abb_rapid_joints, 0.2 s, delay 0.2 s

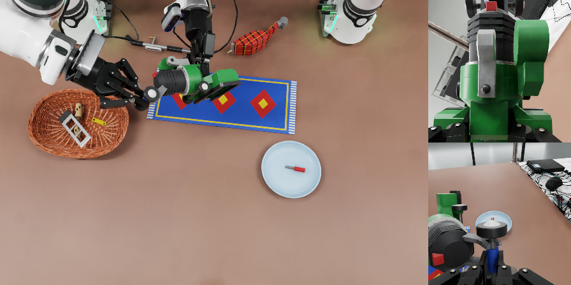R joints -1 -9 25 -129 75 136 -102, 504 -155 386, 22 80 -55, 97 -24 3, 14. L joints -57 22 -22 -111 96 96 -71, 404 -25 328, 99 7 -15, -10 -48 -87, 41. Camera 844 27 1039, -33 -2 -94, -2 100 -2
T_ROB_R: MoveAbsJ [-0.6,-9.2,24.7,-128.8,74.8,135.7,-101.7], vmax, fine, tool0;
T_ROB_R: g_MoveTo 14.3;
T_ROB_L: MoveAbsJ [-57.3,21.9,-21.5,-111.4,95.6,96.0,-71.3], vmax, fine, tool0;
T_ROB_L: g_MoveTo 40.6;

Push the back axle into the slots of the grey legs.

T_ROB_R: MoveAbsJ [-0.3,-8.7,25.1,-128.5,75.1,135.9,-101.7], vmax, fine, tool0;
T_ROB_R: g_MoveTo 0.1;
T_ROB_L: MoveAbsJ [-57.2,21.7,-21.4,-111.6,95.7,96.0,-71.3], vmax, fine, tool0;
T_ROB_L: g_MoveTo 0.9;
